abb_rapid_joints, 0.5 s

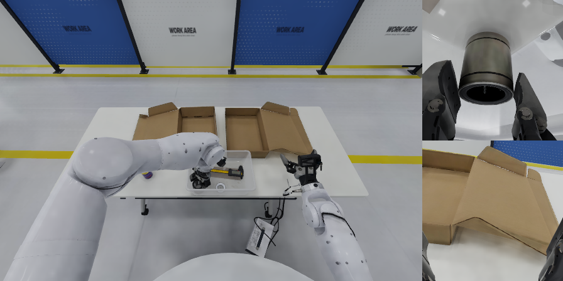R joints -97 -67 91 -103 -76 1 -1, 506 -319 176, 100 7 -1, 7 -99 14, 120. L joints -6 -84 35 -66 -17 4 -70, 414 89 53, -13 16 -98, -78 -63 0, 56. Camera 132 30 772, 59 1 -81, 1 -100 -1
T_ROB_R: MoveAbsJ [-97.2,-66.9,91.0,-102.7,-75.5,0.8,-1.4], vmax, fine, tool0;
T_ROB_R: g_MoveTo 119.6;
T_ROB_L: MoveAbsJ [-5.5,-84.1,34.5,-65.7,-17.4,3.6,-69.6], vmax, fine, tool0;
T_ROB_L: g_MoveTo 55.8;

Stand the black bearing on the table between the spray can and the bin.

T_ROB_L: MoveAbsJ [-14.3,-80.2,31.6,-73.7,-20.5,5.4,-74.9], vmax, fine, tool0;
T_ROB_L: g_MoveTo 13.9;
